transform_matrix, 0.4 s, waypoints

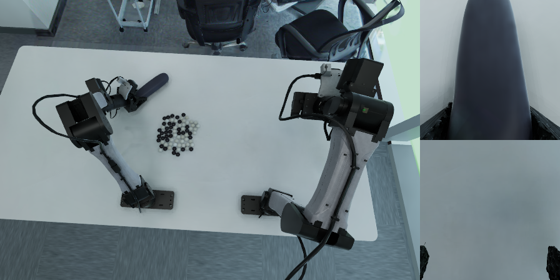R 274 -282 326, 50 -3 -86, -4 -100 1, 94. L 445 326 15, 57 -62 -54, -70 -71 8, 52. Camera -28 -6 886, 31 1 -95, 6 -100 1
right matrix: 0.863 -0.036 0.504 0.274 -0.024 -0.999 -0.031 -0.282 0.505 0.015 -0.863 0.326; gripper: 0.094
left matrix: 0.430 -0.698 0.573 0.445 -0.329 -0.712 -0.620 0.326 0.841 0.078 -0.536 0.015; gripper: 0.052

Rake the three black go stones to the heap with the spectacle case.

left matrix: 0.418 -0.601 0.681 0.477 -0.293 -0.799 -0.526 0.366 0.860 0.020 -0.510 0.012; gripper: 0.080
